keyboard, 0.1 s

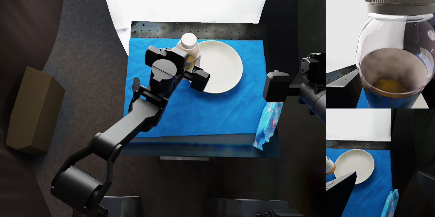R 310 562 268, 0 65 76, 100 -1 0, 86. L 72 684 392, 47 27 84, 87 0 -49, 60. Camera 844, 0 95 31, 100 0 0

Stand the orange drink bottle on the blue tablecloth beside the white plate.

L> a6 s1 q1 x11
